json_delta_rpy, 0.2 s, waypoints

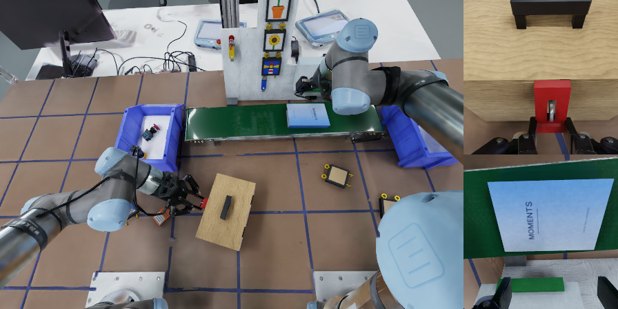R 702 -290 189, 31 -1 -95, 5 100 0, 86. L 333 123 102, -18 -58 -79, -95 30 0, 31. Camera 183 -26 814, 41 5 -91, -1 -100 -6

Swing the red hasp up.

{"right": {"position": {"x": 0.0, "y": 0.0, "z": -0.1}, "rotation": {"roll": -0.1, "pitch": 0.0, "yaw": 0.1}, "grip": 0.99}, "left": {"position": {"x": 3.3, "y": 9.3, "z": 10.7}, "rotation": {"roll": 15.0, "pitch": -4.8, "yaw": -0.5}, "grip": 0.20}}
